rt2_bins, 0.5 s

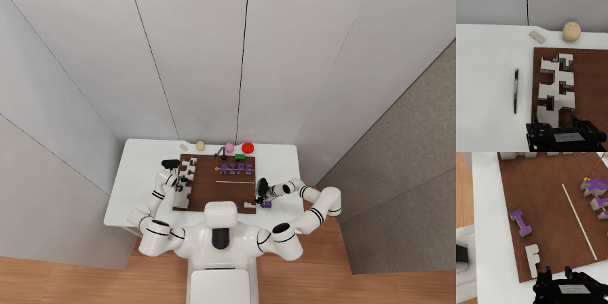R 299 -190 86, 11 37 -92, 97 -24 2, 31. L 386 267 107, 35 2 -94, 7 -100 0, 61. Camera -140 -18 1452, 48 0 -88, 3 -100 1

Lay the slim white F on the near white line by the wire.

0 112 125 129 128 129 156 130 128 128 128 128 128 128 0
